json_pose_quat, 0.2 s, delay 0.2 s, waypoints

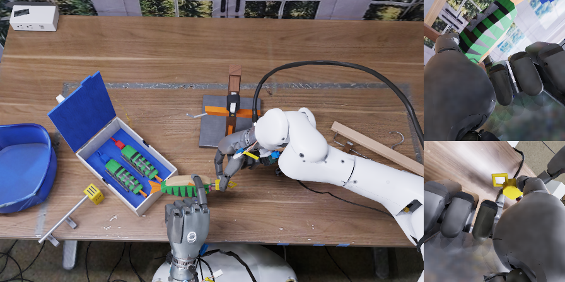R 395 22 159, -68 11 -73, -73 0 68, 21, tips -70 -146 225, -69 -176 227, -35 -148 128, -15 -150 123, 1 -156 118. L 391 93 157, 91 21 -36, 36 3 93, 47, tips -61 142 222, -62 201 222, -27 155 120, -5 155 118, 13 161 109. Camera 53 51 1195, 40 -1 -92, -1 -100 0
{"right": {"position": [0.395, 0.022, 0.159], "rotation": [0.224, 0.641, -0.672, -0.295], "gripper": 0.021, "thumb": [-0.070, -0.146, 0.225], "index": [-0.069, -0.176, 0.227], "middle": [-0.035, -0.148, 0.128], "ring": [-0.015, -0.150, 0.123], "little": [0.001, -0.156, 0.118]}, "left": {"position": [0.391, 0.093, 0.157], "rotation": [0.344, 0.529, 0.631, 0.451], "gripper": 0.047, "thumb": [-0.061, 0.142, 0.222], "index": [-0.062, 0.201, 0.222], "middle": [-0.027, 0.155, 0.120], "ring": [-0.005, 0.155, 0.118], "little": [0.013, 0.161, 0.109]}}

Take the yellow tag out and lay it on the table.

{"right": {"position": [0.392, -0.004, 0.159], "rotation": [0.209, 0.647, -0.676, -0.283], "gripper": 0.000}, "left": {"position": [0.391, 0.093, 0.158], "rotation": [0.344, 0.528, 0.631, 0.453], "gripper": 0.000, "index": [-0.061, 0.201, 0.222]}}
